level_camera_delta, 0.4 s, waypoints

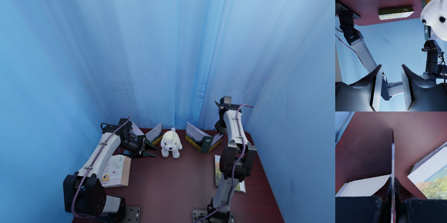R 313 723 507, 31 92 23, 61 -1 -79, 2. L -73 655 345, 72 69 -4, 16 -10 98, 31. Camera 881, -1 72 69, 100 1 0

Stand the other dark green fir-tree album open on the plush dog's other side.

R500500500498501500518 L501499500499500499501
